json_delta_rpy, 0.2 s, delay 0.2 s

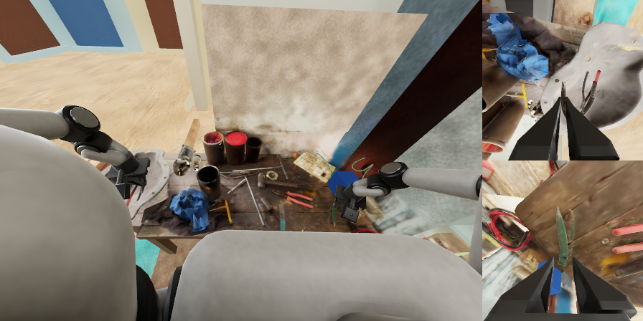R 353 -374 40, 0 0 -100, 50 86 0, 31. L 350 397 183, 4 1 -100, -23 97 0, 8. Base. Camera 65 62 614, 69 -1 -73, 1 -100 3

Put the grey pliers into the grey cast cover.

{"right": {"grip": 0.35}, "left": {"position": {"x": 4.8, "y": 19.3, "z": -18.6}, "rotation": {"roll": 0.0, "pitch": 0.6, "yaw": -0.9}, "grip": 0.00}}
